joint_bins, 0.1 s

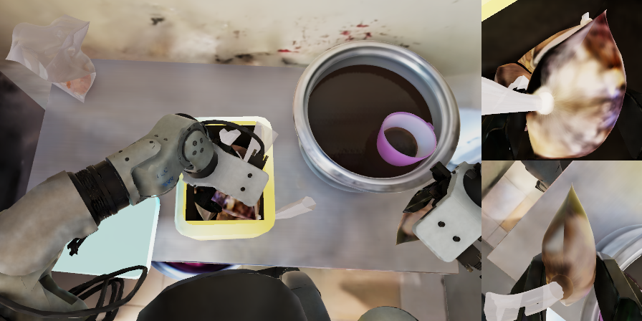R joints -77 -127 71 -10 40 -41 92, 138 -259 172, -12 25 -96, 87 49 2, 29. L joints -119 41 -100 0 -46 20 -64, 245 -11 96, -21 -28 -94, -78 63 -1, 63. Camera 115 -7 662, 29 -6 -95, -19 -98 0

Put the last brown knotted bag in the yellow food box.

128 127 129 127 128 128 127 44 127 129 129 128 127 129 126 232
